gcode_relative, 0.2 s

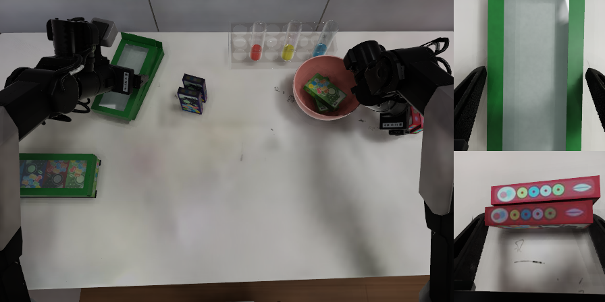R 459 -386 30, 12 -73 -67, -96 9 -27, 88. L 555 235 48, 61 -17 -77, -27 -96 0, 93. Camera 183 14 622, 30 -1 -95, -2 -100 0

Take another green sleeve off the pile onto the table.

T1 G91 G1 X0.0 Y0.0 Z0.0 A0.0 B0.0 C0.0 S82.8
T2 G91 G1 X-0.4 Y-0.2 Z0.9 A-0.1 B-0.3 C-0.4 S83.8
